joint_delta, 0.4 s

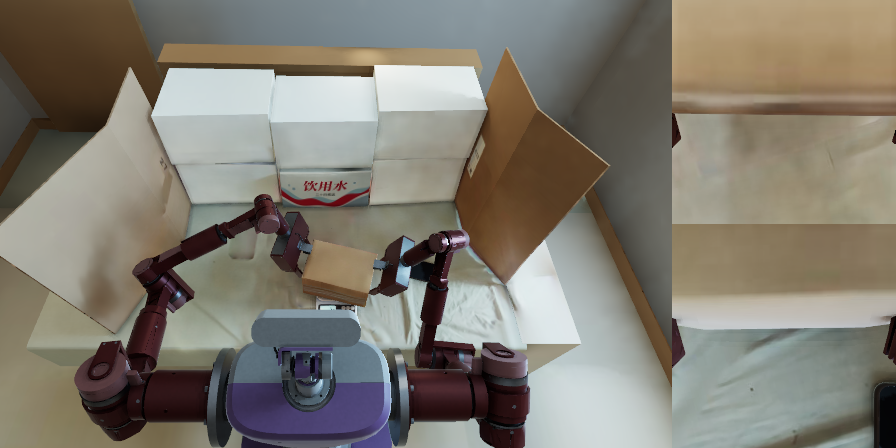R joints 126 -90 -85 -107 33 133 -55, 401 -185 116, 10 43 -90, 97 -25 -1, 92. L joints 21 82 -25 -87 -78 91 32, 462 40 114, -9 -34 -94, -97 24 0, 92. Camera -154 -27 1245, 56 -3 -83, -1 -100 3

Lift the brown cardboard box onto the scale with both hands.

R501532481499549483535501 L502496501496498496498499
